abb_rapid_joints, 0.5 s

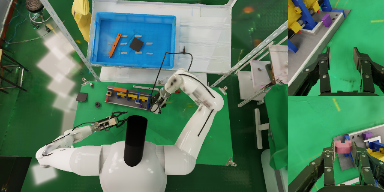R joints 119 -58 -81 81 -77 -90 -17, 329 -120 163, -15 25 -96, 43 89 16, 30. L joints -34 32 57 -72 8 43 72, 296 76 45, 41 -81 -43, -91 -32 -26, 40. Camera 40 -42 1347, 30 -1 -95, -1 -100 1
T_ROB_R: MoveAbsJ [118.7,-57.7,-80.6,80.6,-76.7,-90.3,-16.9], vmax, fine, tool0;
T_ROB_R: g_MoveTo 29.6;
T_ROB_L: MoveAbsJ [-34.5,32.2,57.5,-72.4,8.5,43.2,71.9], vmax, fine, tool0;
T_ROB_L: g_MoveTo 40.4;

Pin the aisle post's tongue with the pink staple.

T_ROB_R: MoveAbsJ [118.5,-84.6,-95.1,78.6,-88.2,-81.0,-6.0], vmax, fine, tool0;
T_ROB_R: g_MoveTo 0.0;
T_ROB_L: MoveAbsJ [-36.8,36.0,58.6,-73.4,11.5,40.6,72.0], vmax, fine, tool0;
T_ROB_L: g_MoveTo 41.6;
